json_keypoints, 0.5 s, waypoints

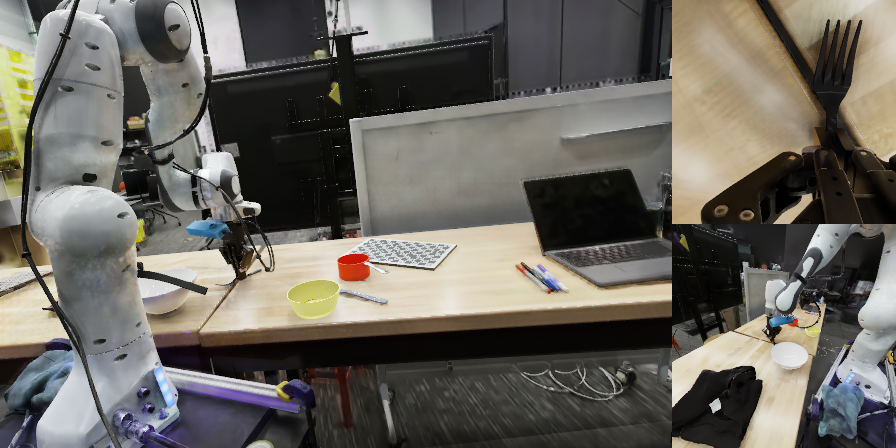R 471 83 11, 0 0 -100, 31 95 0, 9. Camera -394 -567 395, 90 35 -25, 33 -93 -12
{"arm": {"points": [471.4, 83.1, 131.1, 466.7, 69.4, 11.1, 475.6, 97.3, 11.1]}}

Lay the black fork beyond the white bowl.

{"arm": {"points": [470.4, 82.8, 186.2, 466.5, 73.3, 66.2, 472.8, 92.8, 66.2]}}
